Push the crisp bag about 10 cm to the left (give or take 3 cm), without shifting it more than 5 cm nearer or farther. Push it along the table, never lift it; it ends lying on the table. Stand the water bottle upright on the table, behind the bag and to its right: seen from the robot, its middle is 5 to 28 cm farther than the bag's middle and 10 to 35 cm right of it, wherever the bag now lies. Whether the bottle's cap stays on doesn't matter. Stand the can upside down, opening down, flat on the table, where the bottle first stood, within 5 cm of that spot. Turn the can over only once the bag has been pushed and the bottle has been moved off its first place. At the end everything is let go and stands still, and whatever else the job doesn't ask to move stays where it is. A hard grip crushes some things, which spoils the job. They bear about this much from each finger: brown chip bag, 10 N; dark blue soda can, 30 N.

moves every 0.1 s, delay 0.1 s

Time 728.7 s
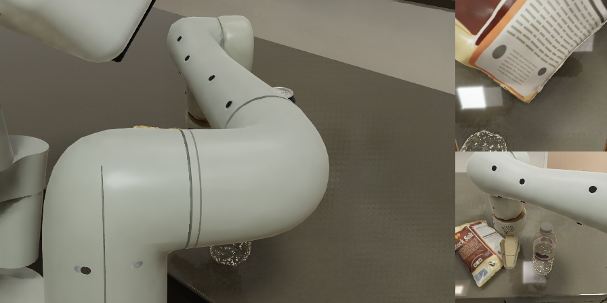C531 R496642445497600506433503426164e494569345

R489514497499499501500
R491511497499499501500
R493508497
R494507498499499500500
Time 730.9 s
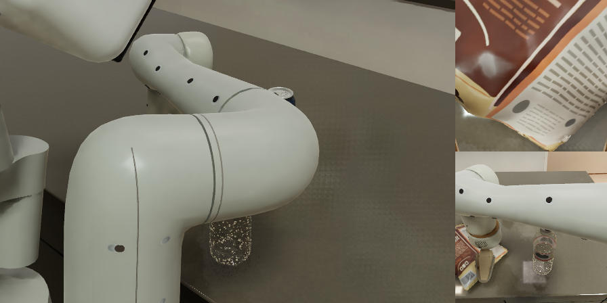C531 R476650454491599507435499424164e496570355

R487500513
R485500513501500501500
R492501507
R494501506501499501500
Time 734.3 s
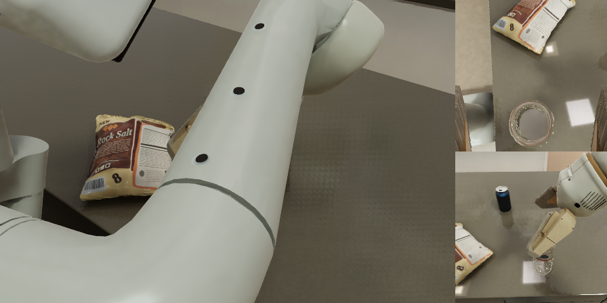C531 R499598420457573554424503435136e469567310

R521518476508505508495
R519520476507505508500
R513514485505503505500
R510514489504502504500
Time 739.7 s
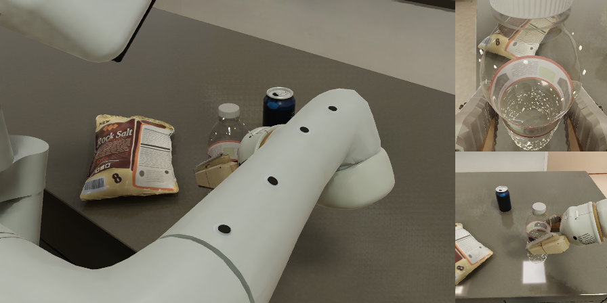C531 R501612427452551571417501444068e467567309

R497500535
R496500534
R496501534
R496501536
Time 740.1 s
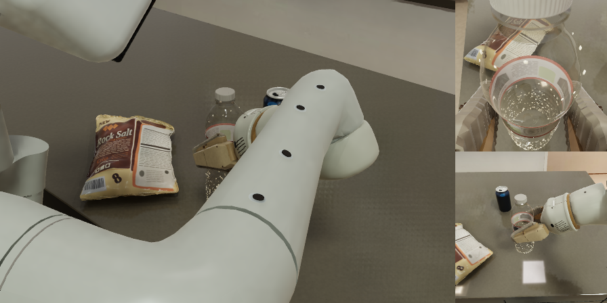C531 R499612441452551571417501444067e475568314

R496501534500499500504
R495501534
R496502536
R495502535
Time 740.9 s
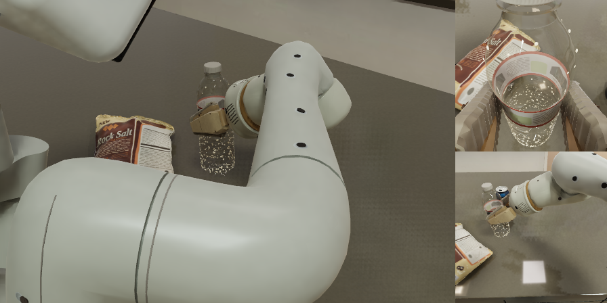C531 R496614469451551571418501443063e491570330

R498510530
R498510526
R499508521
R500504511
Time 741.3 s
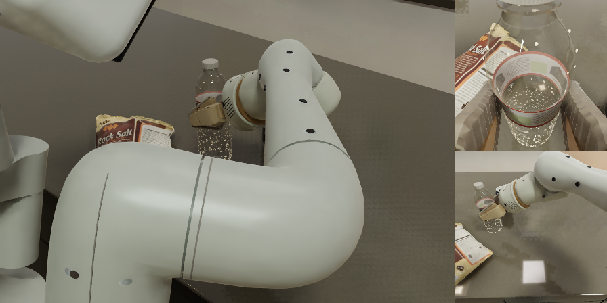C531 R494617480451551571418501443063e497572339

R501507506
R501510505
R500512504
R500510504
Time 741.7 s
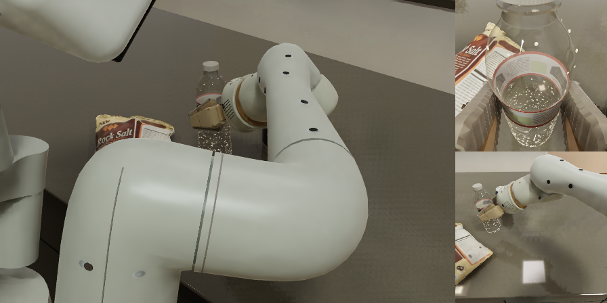C531 R494619483451551571418501443063e499572341

R500508503
R500507503
R500507503
R500507503
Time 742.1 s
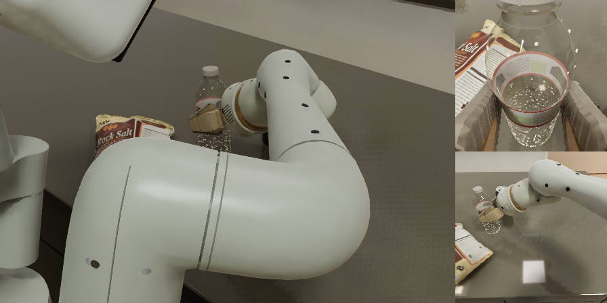C531 R494622484451551571418501443063e500573342

R499507502
R500505502
R500504501
R500504500
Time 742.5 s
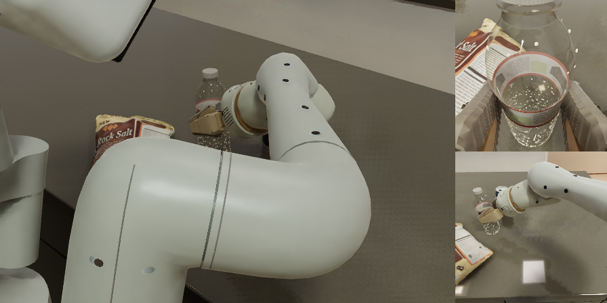C531 R494623485451550571418501443063e500573343

R500504500
R500504500
R500504500
R500503500
R501503499
R501503499
R500503500499500500540
R500503500499500500540
R500500500500500500540
R501499500500500500532
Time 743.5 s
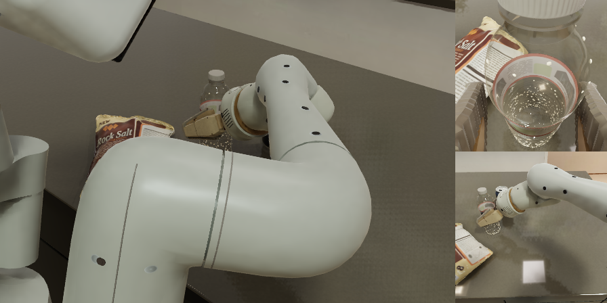C531 R494624485451551571418501443102e501573344

R501499500500500500519
R500499500500500500507
hold
hold
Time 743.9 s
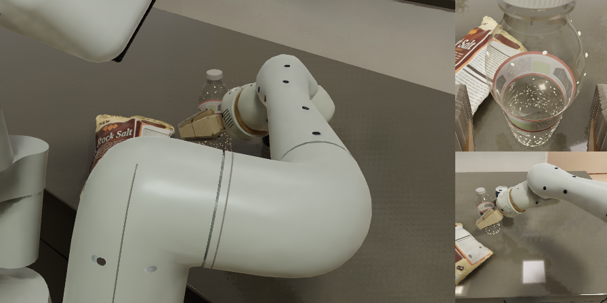C531 R494624485451551571418501443127e501574343

hold
R512500491503501501500
R524502482505502502500
R530505479504504503500
R530505484506504504500
R533505488508504505500
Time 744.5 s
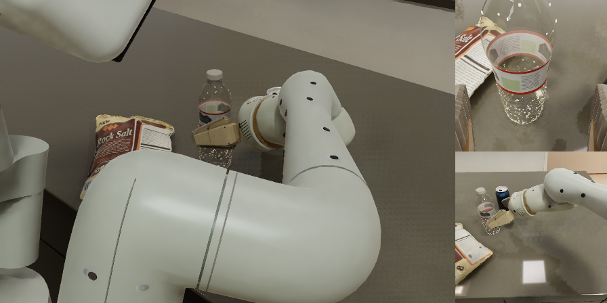C531 R503624479452544576416502445127e501575338

R534506491507505505500
R534506500508505506500
R535506508511505506500
R529507508509505506500
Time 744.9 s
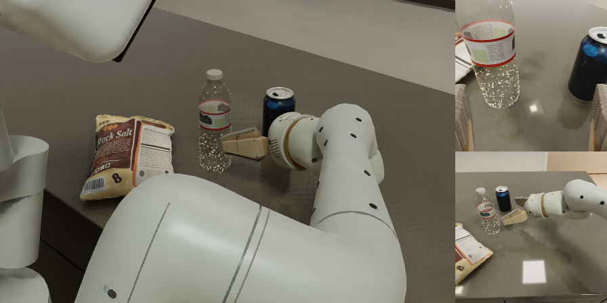C531 R517625477454531583413503451127e507581334

R526508513508505506500
R524505518509505505500
R521507518508504506500
R512505510505502504500
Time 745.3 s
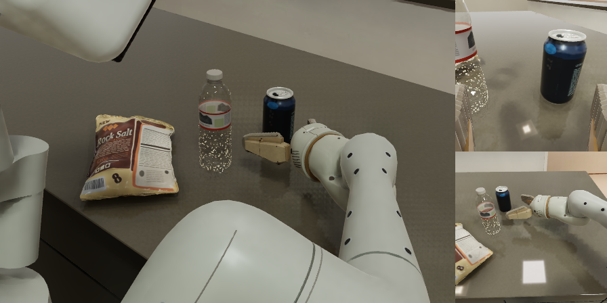C531 R527626483458516589410503457127e517590335

R508505509504502503500
R509502511505503502500
R508503511504502503500
R507503509503502503500
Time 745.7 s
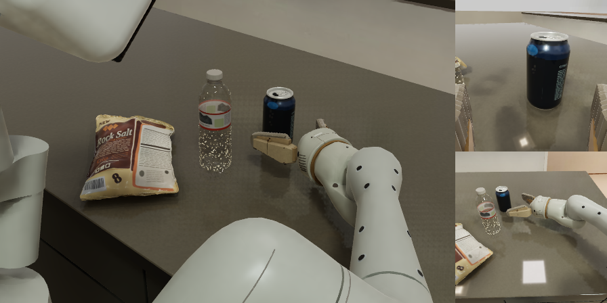C531 R531628487461509591408502460127e522597336

R506502508503502502500
R504502506503501501500
R504502505
R504502505502501502500
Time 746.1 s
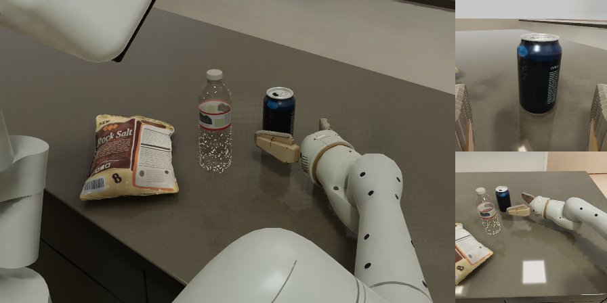C531 R533628490462504592408502462127e525601337

R503501505
R503502505502501501500
R503500503
hold
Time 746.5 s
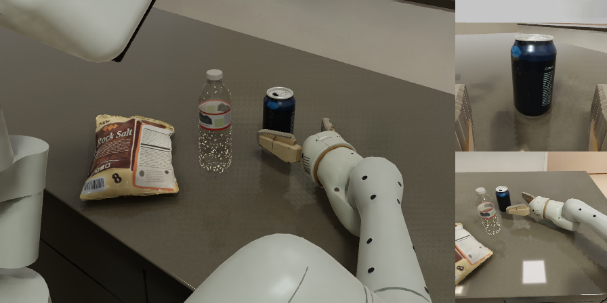C531 R534629492463502593407502463127e527603338

hold
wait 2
R496503514
R491506528499500500500
R489505522
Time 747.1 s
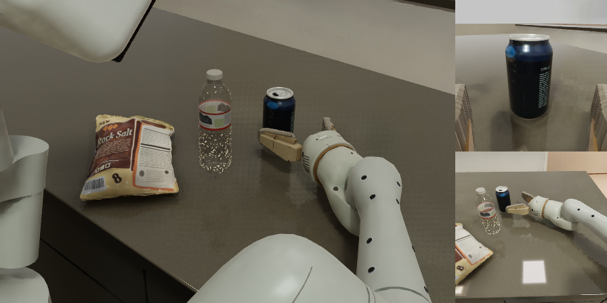C531 R534629495464501593407502464127e528604340

R491504521
R493506527499501500500
R487505530499500500494
R489503525499499500494
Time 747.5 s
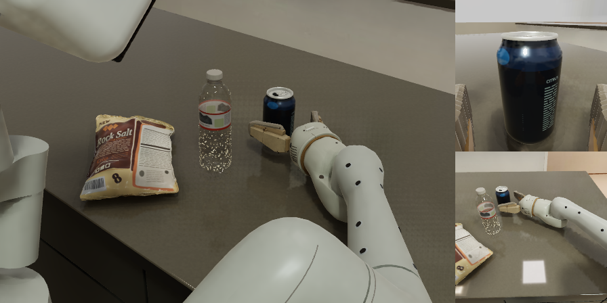C531 R530631506464502593407501464126e530605349

R495501513500499500487
R498501504500500499487
R501501501500500499487
R499501500500500500487
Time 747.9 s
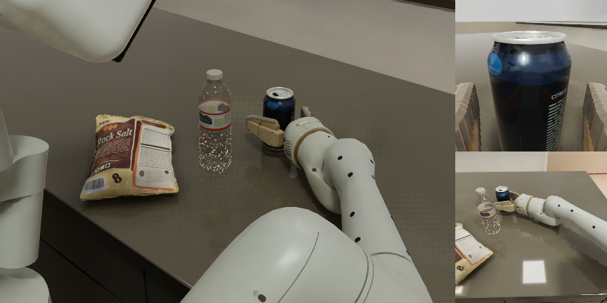C531 R528631510463502593407501463110e531606354

R499500500500500500487
R499501500500500500487
R500501500500500500487
R500501500500500500487
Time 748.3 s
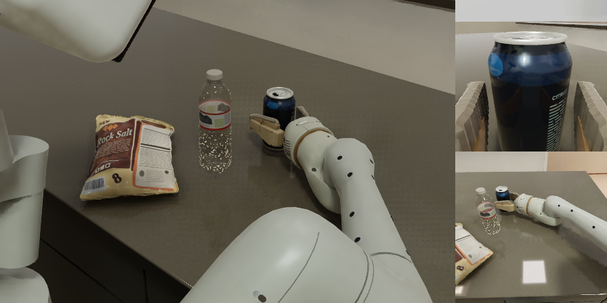C531 R528631511463502593407501463090e531606354

R500500500500500500487
R500500500500500500487
R500500500500500500487
R500500500500500500487
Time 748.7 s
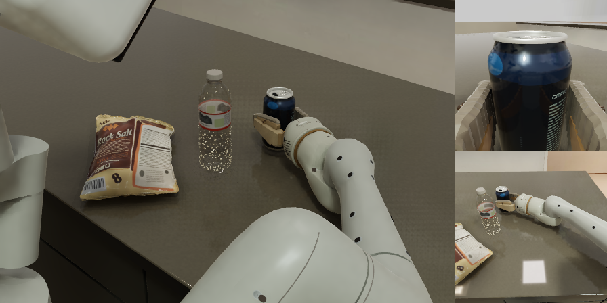C531 R528631511463502593407501463072e531606354

R500500500500500500488
R500500500500500500489
R500500500500500500494
R500500500500500500494
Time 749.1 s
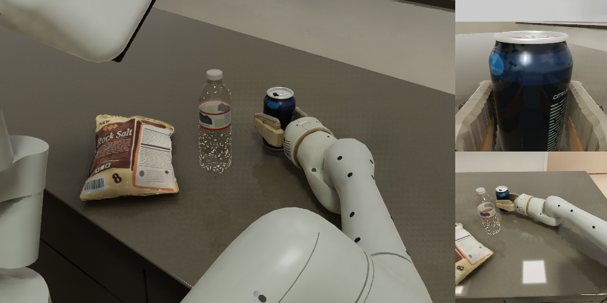C531 R528631511463502593407501463069e531605354

R500477500500500500494
R500455500500500500504
R499463500
R498485500
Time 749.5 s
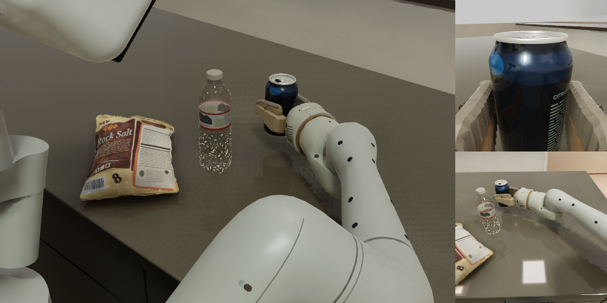C531 R528622510464502593407500464069e528601354

hold
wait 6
R500500500492500522500
R500500500485500545500
R499501500482500550500
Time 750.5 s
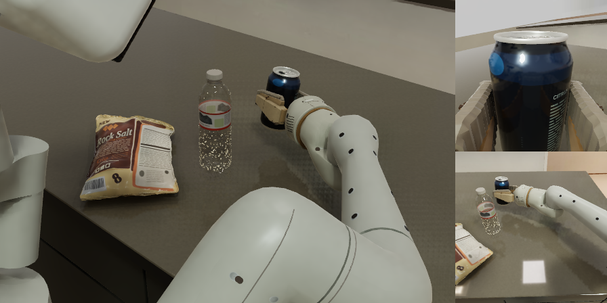C531 R528620511463501593410475464069e526599354

R499501500481500549500
R501498488488501534500
R502497476494501520500
R504497469495501518500
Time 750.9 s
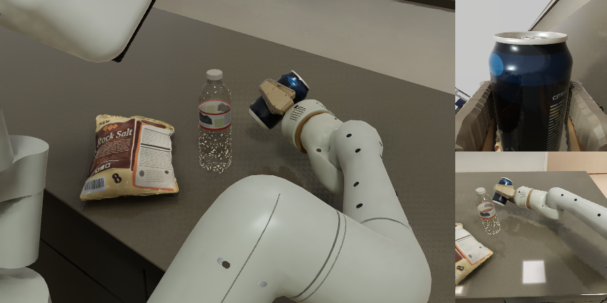C531 R528621508463499593442422477069e524595354

R502496470496501518500
R500496471496501518500
R500497471495501518500
R498497472495502517500
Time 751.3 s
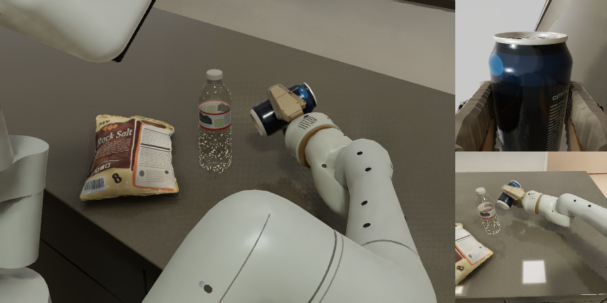C531 R529620495465496594466407484069e521593344

R498497472496502517500
R497497472496501518500
R497498472495501518500
R495498473495501517500
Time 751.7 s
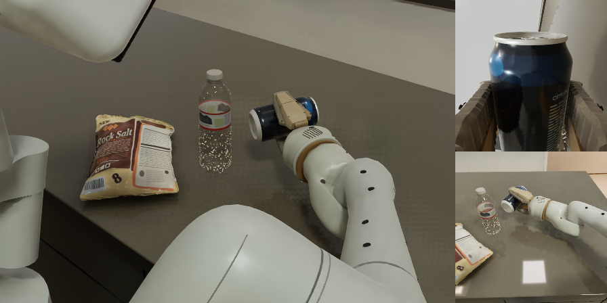C531 R528620484468494595492401491069e517591334

R494498472496501517500
R494499473496501517500
R494499473495501518500
R493499473495501518500
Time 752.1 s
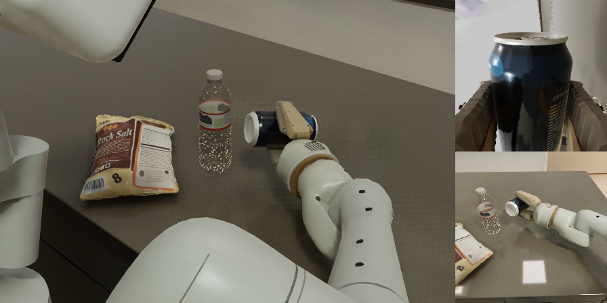C531 R525620473471493595519402498069e510587325

R492499473495502517500
R492499474495502517500
R491499474496501517500
R491500474496501517500
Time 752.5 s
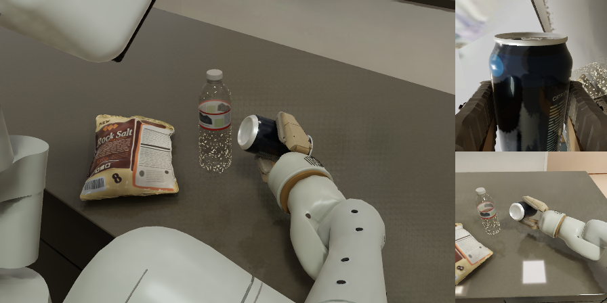C531 R522620462475493596545411505069e501583317

R491501474495501517500
R490501474495501517500
R490501474496501517500
R489501474496502517500
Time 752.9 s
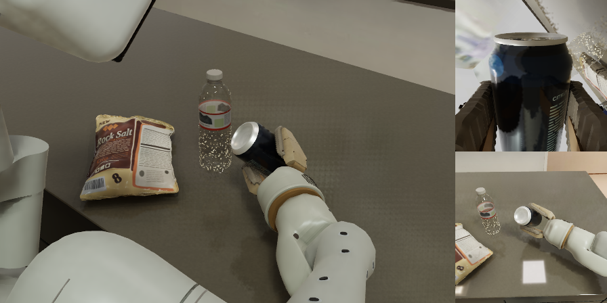C531 R518621451477493597567426510069e491579311

R489502475495502517500
R488502475495501517500
R488503475495501517500
R489504475495501517500
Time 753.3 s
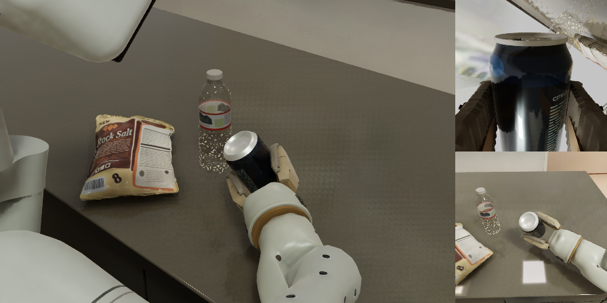C531 R513622440480495598584448514069e479575306

R489505475495502517500
R489506475495502517500
R488507474495501517500
R489509476496501516500
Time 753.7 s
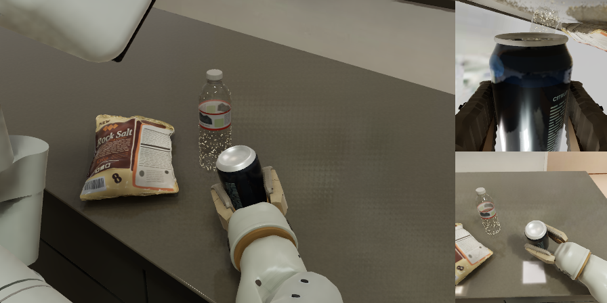C531 R507624430483497598595474516069e467572304

R491510480496502513500
R492508485497502510500
R495509490498501506500
R497511495499500504500
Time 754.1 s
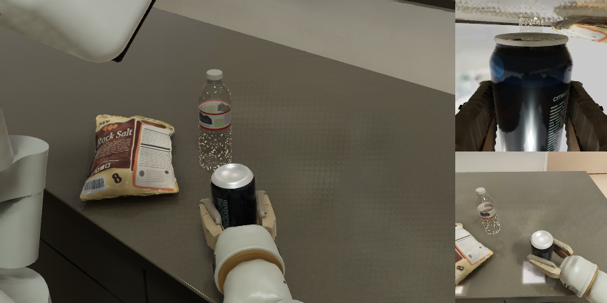C531 R503628422485499599599492515070e459570303

R498510497499500503500
R499509497
R499507497500500502500
R499506498
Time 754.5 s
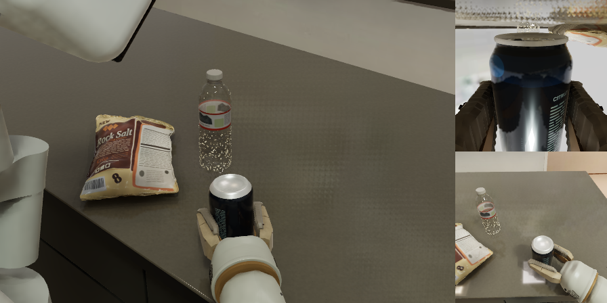C531 R502631421485500599599495515070e460571303

R499506498500500502500
R499506498499500502500
R499506498499501502500
R500505499
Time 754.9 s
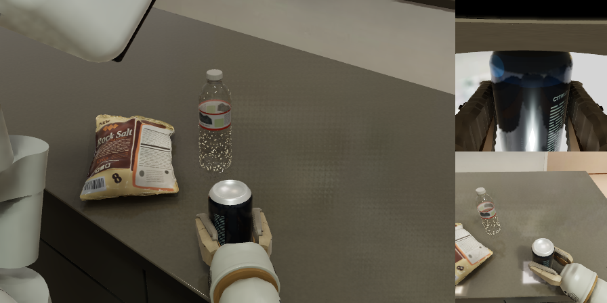C531 R502633420485500599599498515070e461571303

R500503500
hold
hold
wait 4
R500500500500500500540
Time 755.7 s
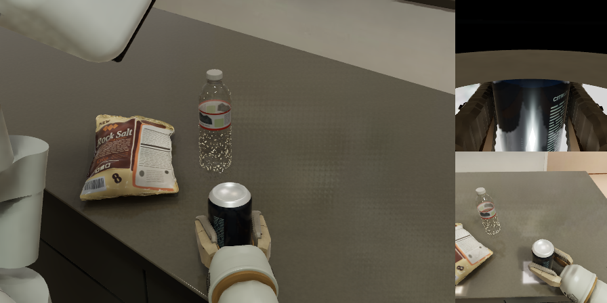C531 R502634420485500599599498515070e461571302

R500500500500500500540
R500500500500500500540
R500500500500500500527
R500500500500500500513
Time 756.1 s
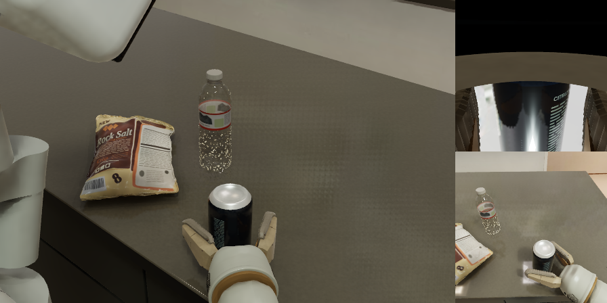C531 R502634420485501599599499515119e461571302

hold
hold
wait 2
R502495486
R504489472
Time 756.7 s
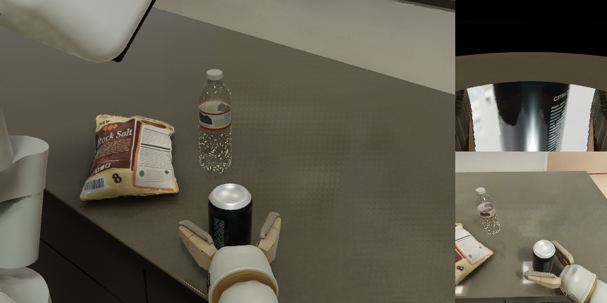C531 R502634419485500599599499515127e460571302

R505490477
R505485477
R504477470
R506467470
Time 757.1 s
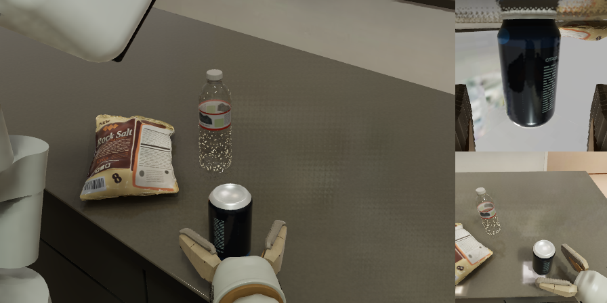C531 R503629408485500599599500515127e452569301

R505460475
R502474486
R501491496
R499498500
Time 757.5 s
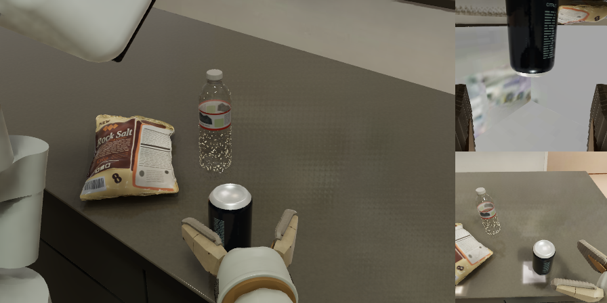C531 R505618400486501599599499514127e442567301

R499498500
hold
hold
hold
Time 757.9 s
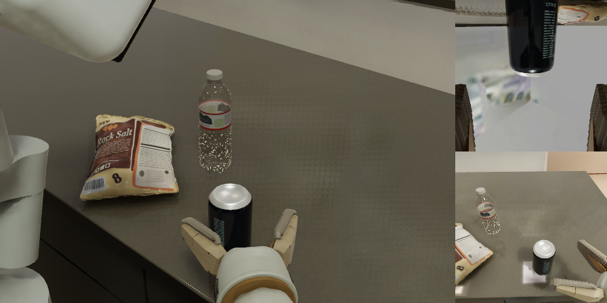C531 R505618400486501599599499514127e442567301

hold
hold
hold
hold
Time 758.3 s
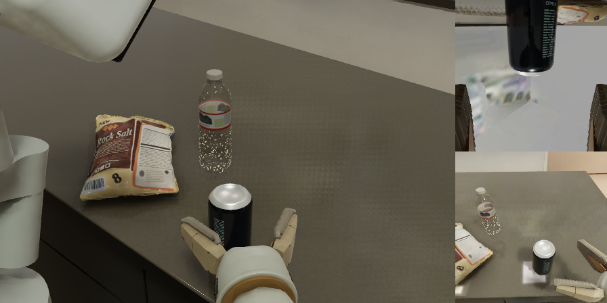C531 R505618400486501599599499514127e442567302

hold
hold
hold
hold
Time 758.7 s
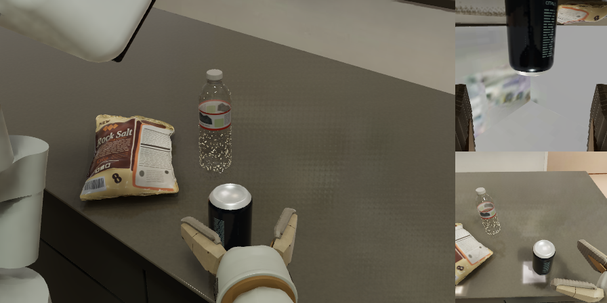C531 R505617400486501599599499514127e442567302

done
